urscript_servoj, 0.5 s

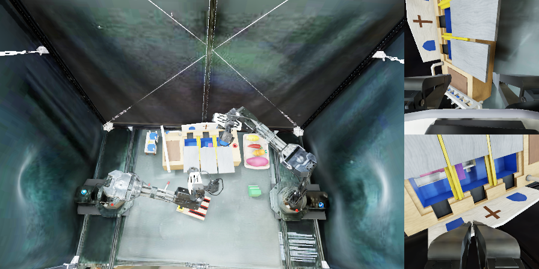R joints -46 17 -16 12 70 -127, 341 -79 206, 10 35 -93, 16 92 36, 0. L joints -8 22 -1 47 87 -25, 103 57 152, 75 9 -65, -65 -6 -76, 65. Camera -198 29 1249, 43 -2 -90, 2 -100 3
servoj([-0.8051, 0.2953, -0.2775, 0.2155, 1.2197, -2.2169]) # right
rq_move(255) # right
servoj([-0.1373, 0.3819, -0.0143, 0.8220, 1.5182, -0.4347]) # left
rq_move(2) # left

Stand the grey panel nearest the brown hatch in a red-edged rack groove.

servoj([-0.1464, 0.4076, 0.0322, 0.8373, 1.4675, -0.5011]) # left
rq_move(0) # left
